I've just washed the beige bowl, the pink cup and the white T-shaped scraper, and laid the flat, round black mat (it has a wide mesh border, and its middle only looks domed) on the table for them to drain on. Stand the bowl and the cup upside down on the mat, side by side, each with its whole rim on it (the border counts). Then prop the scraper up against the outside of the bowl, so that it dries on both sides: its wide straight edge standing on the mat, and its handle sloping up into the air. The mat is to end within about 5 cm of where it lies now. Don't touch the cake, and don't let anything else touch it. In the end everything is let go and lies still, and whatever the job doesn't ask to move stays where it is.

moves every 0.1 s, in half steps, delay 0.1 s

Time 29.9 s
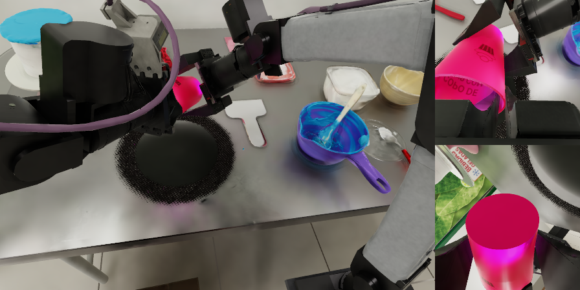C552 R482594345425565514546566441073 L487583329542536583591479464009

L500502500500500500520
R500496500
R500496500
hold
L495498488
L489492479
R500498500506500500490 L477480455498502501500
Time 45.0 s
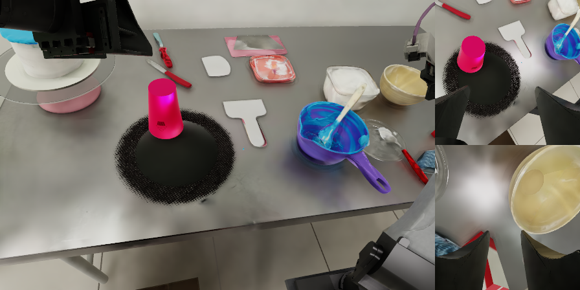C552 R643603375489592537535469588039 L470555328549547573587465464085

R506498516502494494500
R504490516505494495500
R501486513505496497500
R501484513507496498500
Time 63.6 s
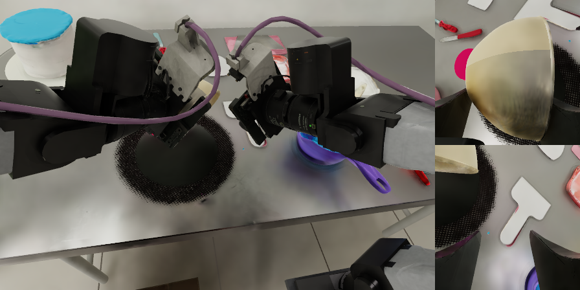C552 R522596341455554571565465568063 L485588333541545580570540441074

R525538546463540507500 L494538484526512558490
R523540545463540507500 L494542484526512558490
R522542543463540507500 L494544484526512558490
R520544540463540507500 L491542485526514560490
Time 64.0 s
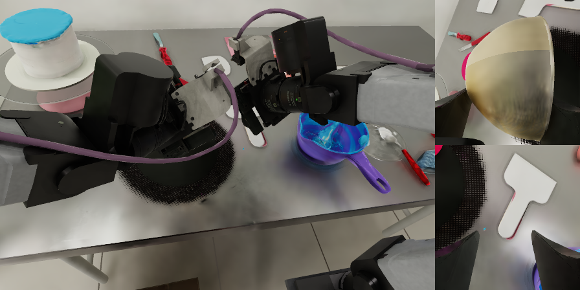C552 R526603347469569565577478560067 L486591331538541583554563444074

R519544540464540505500 L491542485526514560490
R518546536464540505500 L491540485526514560490
R516548533464540505500 L494540484526512560490
R513550528464542505500 L493542486526512560490
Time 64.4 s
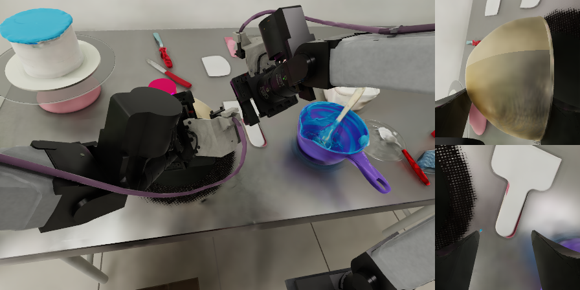C552 R529609352480582554587489548067 L486596330535538586533581451074

R510550525464542505500 L493540486526512560490
R509550521466540504500 L491544487524512560490
R508548519468538504500 L491544487520512557490
R505536514478530505500 L493536486513508545490
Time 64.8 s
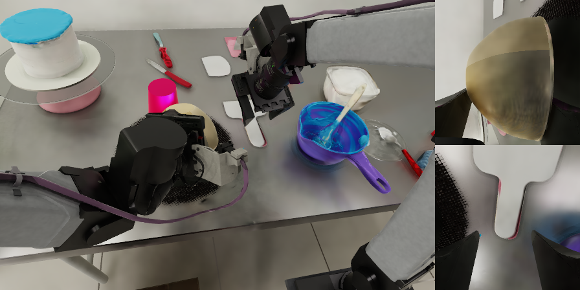C552 R531616355490591539594497533067 L486601330533533588511592462074

R503526511486522505500 L493534486510506534490
R502520507489516503500 L497528489508504525490
R502520507491512504500 L497532489505502522490
R503524505489512501500 L497536487501502519490
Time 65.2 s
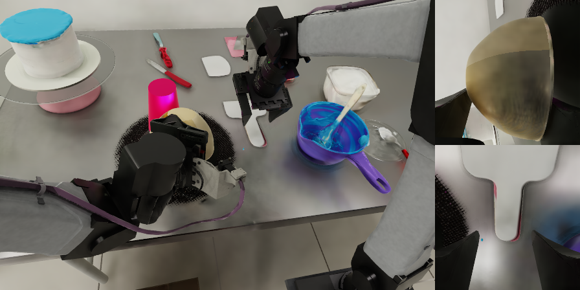C552 R531618356492594534597499524067 L485604330532532589498594467074

R504522501489510501500 L499530487502502515490
R501520502493508502500 L500530485501500513490
R501518502495506503500 L500530485499500512490
R503518503495504503500 L500530485499500510490
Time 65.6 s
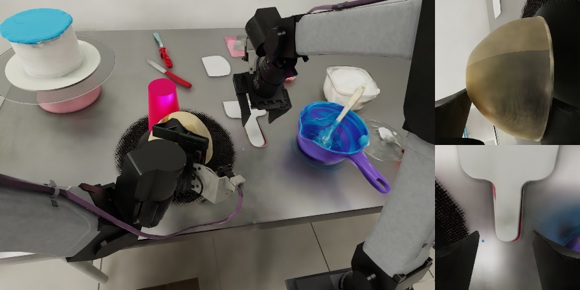C552 R531619356493594532598500522067 L485607330532532589494595468074

R503518503495504503500 L499522487499500510490
R501514502496504501500 L499518487499500510490
R498508501 L497516487499500510490
R495502503 L497516487500500508490
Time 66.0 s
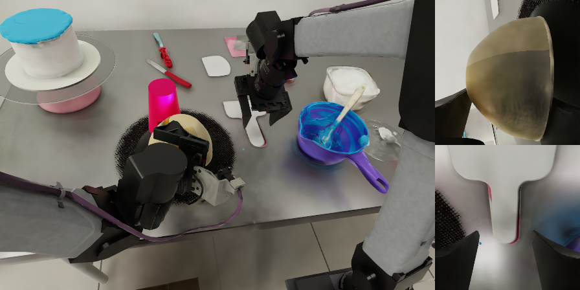C552 R532621357494595530598500519067 L485608330532532589494595469074

R498498501 L497516487498500508490
L499512489498500508490
L500506494
L499506498
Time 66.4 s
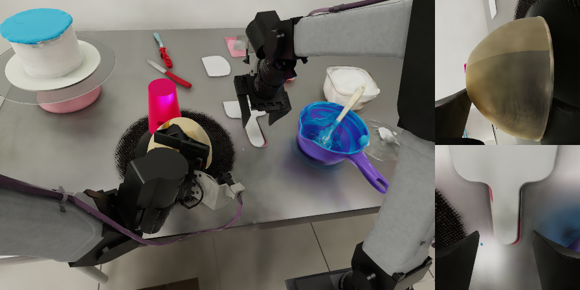C552 R531621357494595530598500519067 L485609328531533589491595469074

L498504499
hold
hold
hold
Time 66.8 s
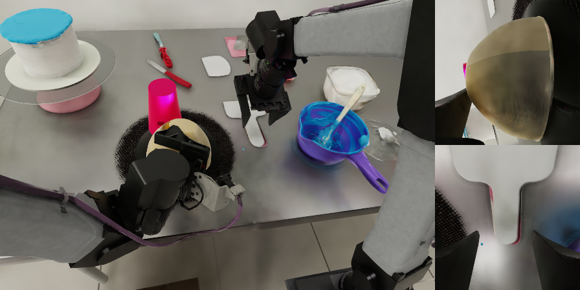C552 R531621357494595530598500519067 L485610328531533589490594468074

hold
L500504500
L500508500
L500512500
L502512501
L502508501
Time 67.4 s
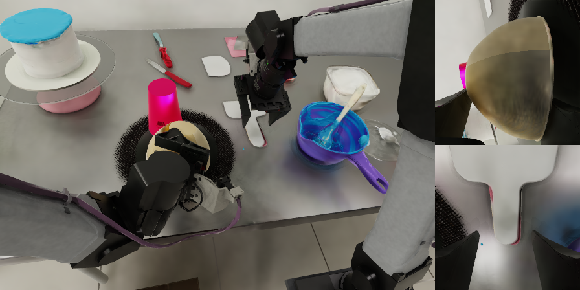C552 R531621357494595530598500519067 L485612328530535589489594467074

L502506501
L502506501
L502510501
L502514501
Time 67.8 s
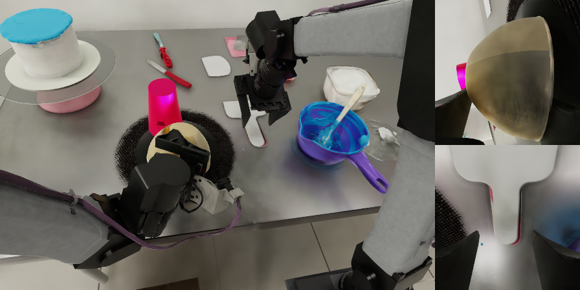C552 R531621357494595530598500519067 L485613328530534589489594468074

L500500500
hold
hold
hold
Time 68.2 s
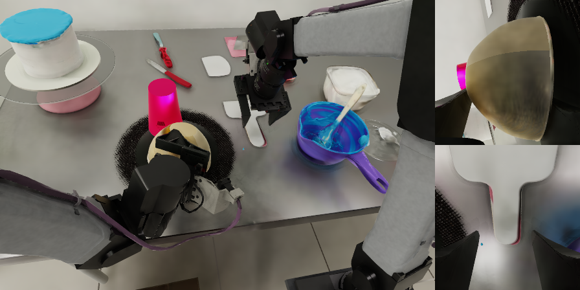C552 R531621357494595530598500519067 L485613328530533590490594469074

L500500500500500500514
L500500500500500500514
L500498500500500500511
L502496501
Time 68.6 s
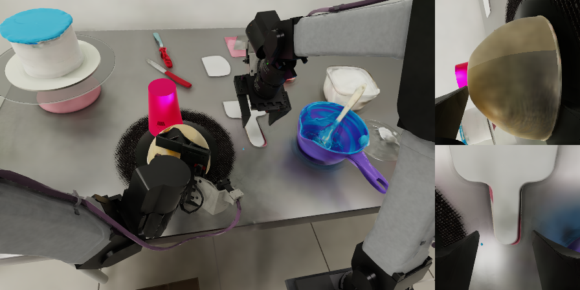C552 R531621357494595530598500519067 L485614328530534589489594468087

L502496501
L502494501
L500496494499500498500
L498498485496500499500
L492500469494500500500
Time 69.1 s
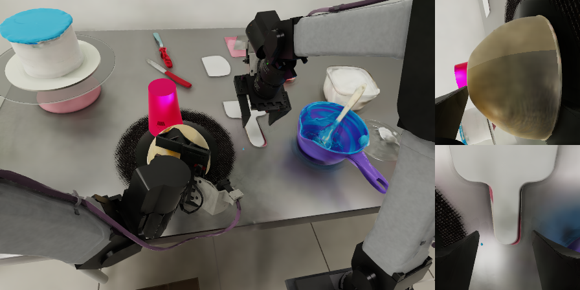C552 R531621357494595530598500519067 L485614328529535589488594467087

L489494456495500497500
L486488449498498493500
L484488448500496494500
L480492449500494494500
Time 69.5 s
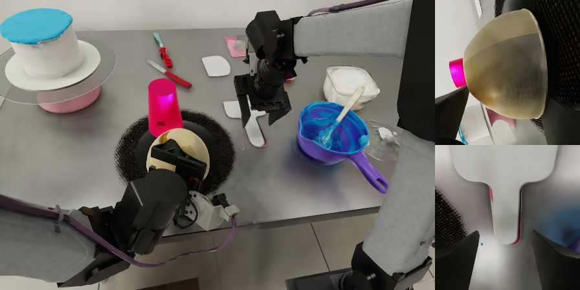C552 R531621357494595530598500519067 L483615320531539587485592464087

L479494453502494494500
L482492466502494494500
L486490474502494494500
L487488478502494494500
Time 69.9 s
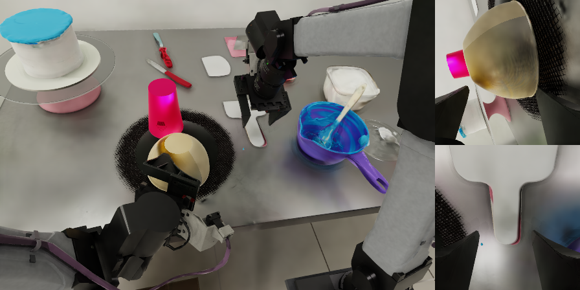C552 R531621357494595530598500519067 L481616313531539587485592464087

L489488479502494494500
L489492480501494496500
L490494483501494496500
L490494483501496496500
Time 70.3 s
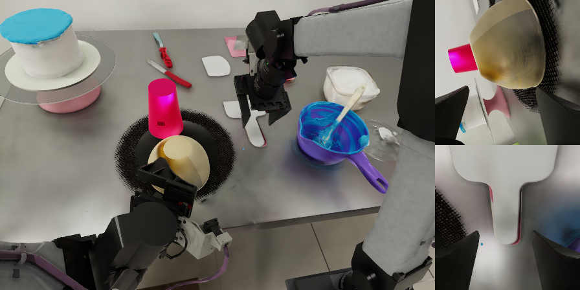C552 R531621357494595530598500519067 L480615309530539587486592464087

L490494483501496496500
L490494483
L492494490501496496500
L493494494501496496500
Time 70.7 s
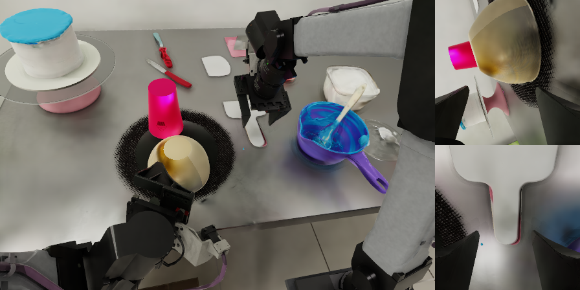C552 R531621357494595530598500519067 L479615307530539587486592464087

L494494498
L497494497
L497496497
L497496497
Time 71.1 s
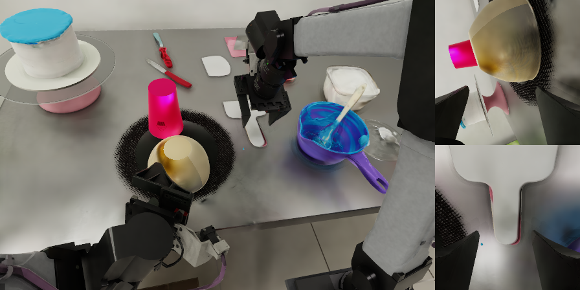C552 R531621357494595530598500519067 L478615306530538587486592464087

L496496499
hold
hold
hold
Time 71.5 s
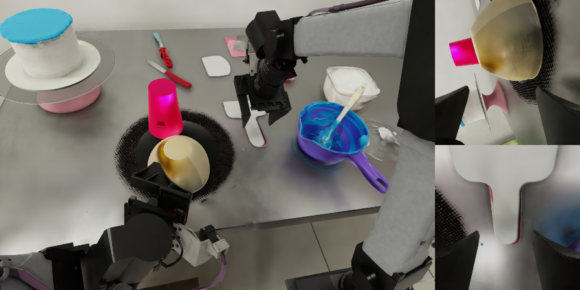C552 R531621357494595530598500519067 L478614306530538588488593464087

hold
R499500504
R498504508
R497514510
R499524510498502499500
R500530508
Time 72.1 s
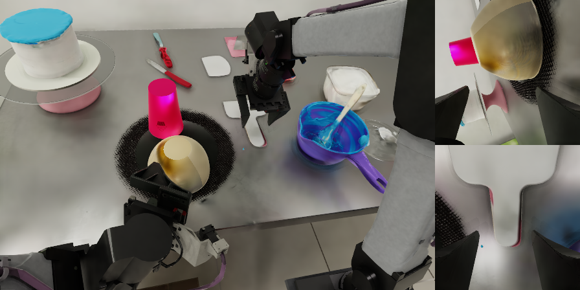C552 R531622357494595530598500519067 L478614306529538588488593464087

R500532506
R501528502
R504532493
R508538486
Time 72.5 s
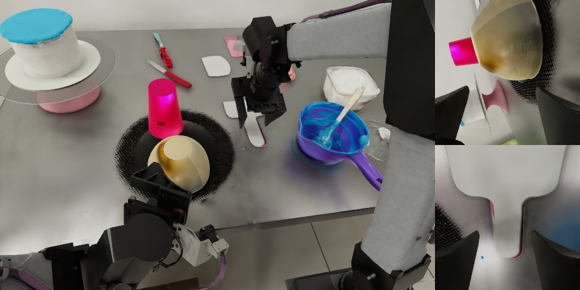C552 R530625360493595532598501519067 L478614306529538588488593464087

R509544480494502498500
R509546482494502498500
R509540482494502498500
R509532480494502498500
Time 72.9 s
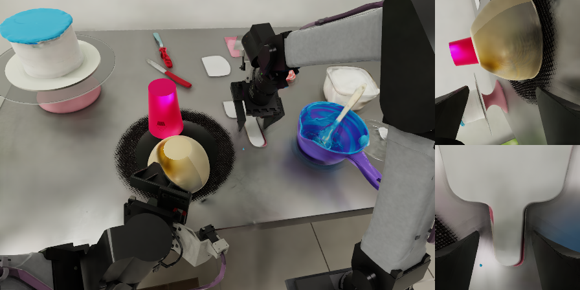C552 R530628360493594533598501519067 L478614306529538588488593464087

R510528478492502498500
R510530476492502498500
R510528476492502498500
R510528476492502498500
R510528476492502498500
R510526476492502498500
R511526474490502497500
R511526474492502498460
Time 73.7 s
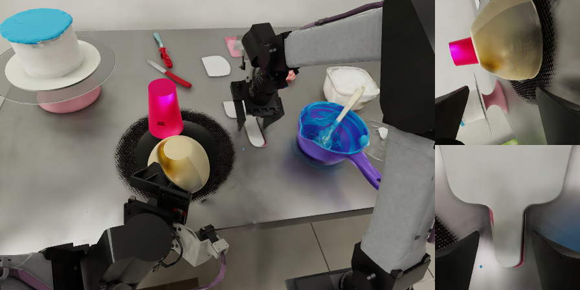C552 R530628361493594533598501519067 L478614306529538588488593464087

R511524474492502498460
R507524473492500498473
R505524472490500499481
R505524472490500499481
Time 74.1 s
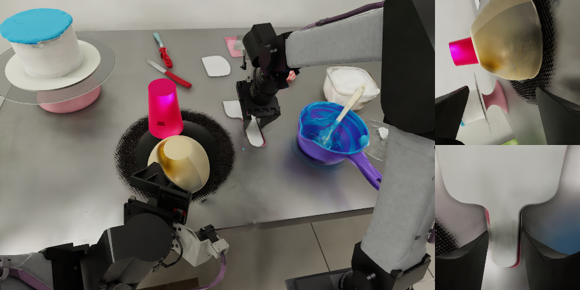C552 R531628361494594534598500518042 L478614306529538588488593464087

R505524472490500499481
R505524472490500499490
R505524472490500499490
R503524472490500499490
R505524472490500499490
R500500500500500500490
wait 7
R501490498 L501488498
R500480500 L501476496
R499454498497504503490 L502442499
R494430500494506507490 L506416500
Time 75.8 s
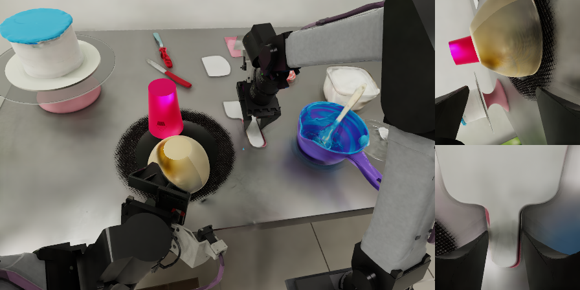C552 R531628360494595532598500518042 L476613305528540587485592463087

R481408501492514516490 L514390508504498491500
R469394508490522524490 L524376512506498485500
R454396501487530528490 L521398514506498485500
R442406493484532529490 L518422511505498487500
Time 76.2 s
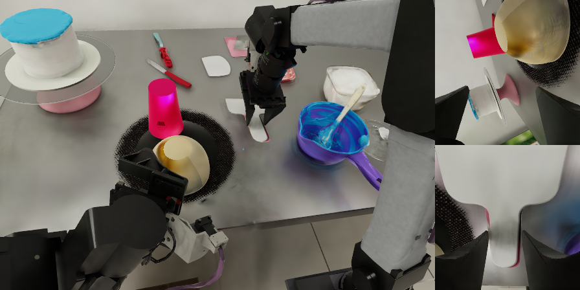C552 R530617356493598520599505512042 L476599305528541587484591462087

R448436493488526524490 L514452510504498491500
R442448485484526521490 L514468510504498493500
R437450473479526517490 L512474509502498492500
R436454475481524516490 L512476509502498494500
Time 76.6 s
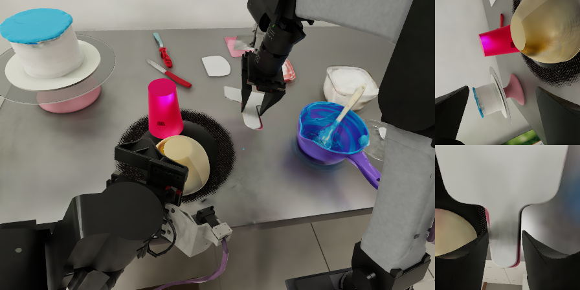C552 R525607353486598511599514495042 L476594305529540587485592463087

R427452473483526516490 L512476509504498493500
R424452466479528515490 L514474510504498491500
R429458469480526513490 L510480509502498492500
R424462468478528515490 L505488505
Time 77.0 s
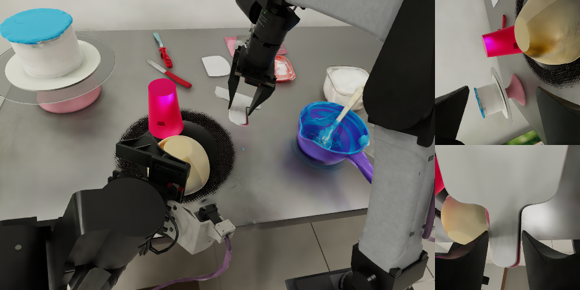C552 R516600347482598500597518481042 L477592306529539587487592464087

R421464461474530514490 L501496504
R434470468479526511490
R432474466477528510490
R430478461471532509490
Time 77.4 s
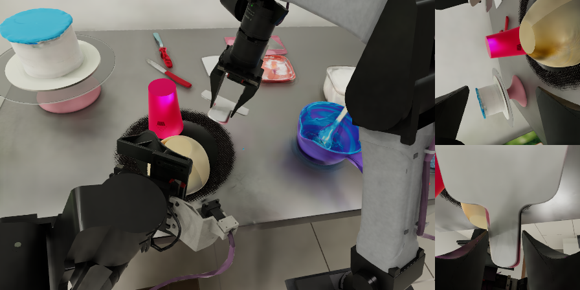C552 R507597342477597490592518466042 L478591306530538588488593464087

R428488459465536507490
R430498461462536504490
R442512468462536503490
R454518478466534504490
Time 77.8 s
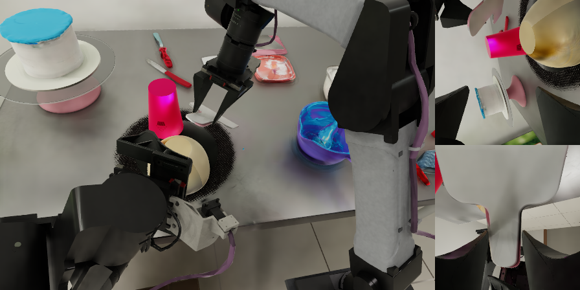C552 R498597336474594476585511449042 L478591306530538588489593464087

R467512485475526502490
R477516484481518501490
R485522488485512500490
R487524488489508501490
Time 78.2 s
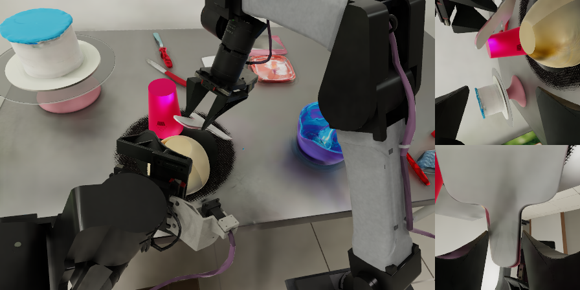C552 R495600334470590469578504437042 L478591306530538588489593464087

R488522489492506500490
R490522489492504500490
R492520490494502500490
R492522490
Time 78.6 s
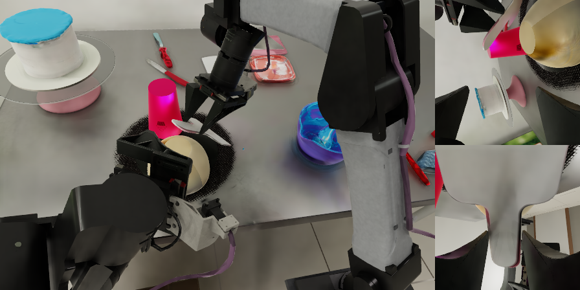C552 R494603334469589467575502434042 L478591306530538588489593464087

R494520490
R494514490
R494508492
R494506492
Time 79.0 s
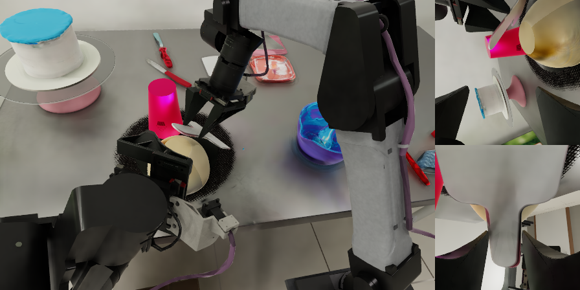C552 R494605333469589467575502434042 L478591306530538588489593464087

R494506492
R494506492
R494506492
R496504493
R495502495
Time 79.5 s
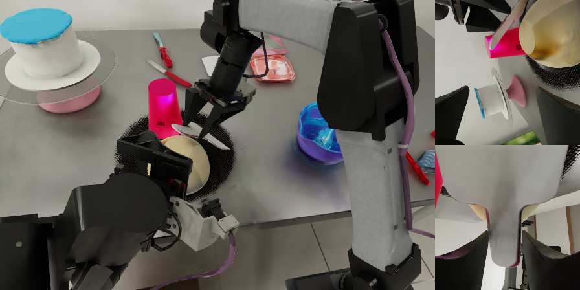C552 R494605333469589466575501434042 L478591306530538588489593464087

R497500497
R499500498
R498500499
hold
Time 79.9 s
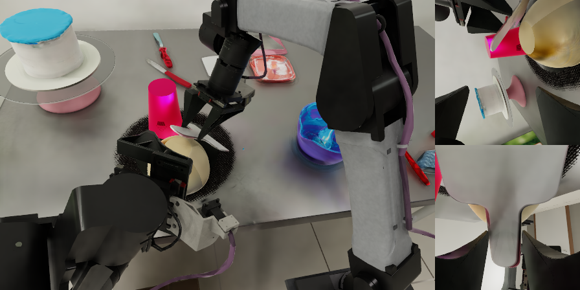C552 R493606332469588466575501434042 L478591306530538588489593464087

R500508500500502500490
R500516500499506502490
R502518499
R504510499
hold
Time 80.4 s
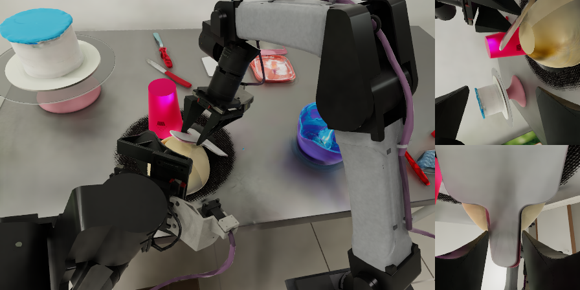C552 R493610332468588465574501433042 L478591306530538588489593464087

R503496503
R503494503502502501521
R505494503502502501521
R505494503502502501517
